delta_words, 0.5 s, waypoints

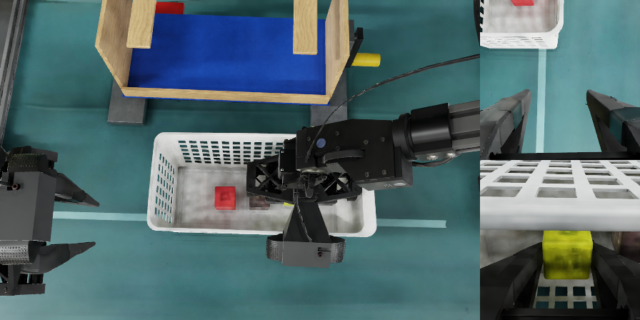R 77 655 142, 2 100 0, -100 2 4, 32. L -189 519 75, 57 82 4, 1 4 -100, 42. Camera 690, -1 96 29, 100 1 0

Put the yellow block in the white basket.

R left 3 down 4 away 1 tipleft 1 close 32 L right 0 tipaway 0 open 1
